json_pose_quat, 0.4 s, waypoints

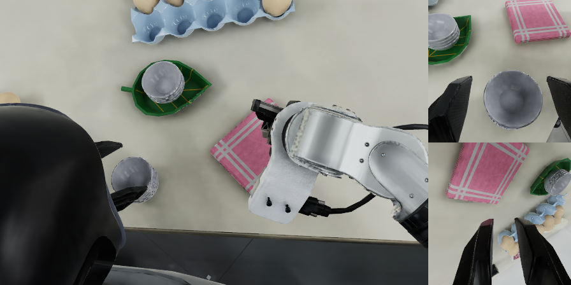R 251 -83 108, 41 41 -81, 15 85 51, 19. L 212 113 65, 54 -67 -50, -78 -63 0, 67. Camera -17 -195 727, 36 27 -89, 12 -96 -24
{"right": {"position": [0.251, -0.083, 0.108], "rotation": [0.183, 0.126, 0.944, 0.244], "gripper": 0.019}, "left": {"position": [0.212, 0.113, 0.065], "rotation": [0.216, 0.783, -0.371, 0.450], "gripper": 0.067}}

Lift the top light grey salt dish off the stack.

{"right": {"rotation": [0.183, 0.125, 0.944, 0.243], "gripper": 0.020}, "left": {"position": [0.208, 0.113, 0.047], "rotation": [0.218, 0.786, -0.369, 0.446], "gripper": 0.068}}
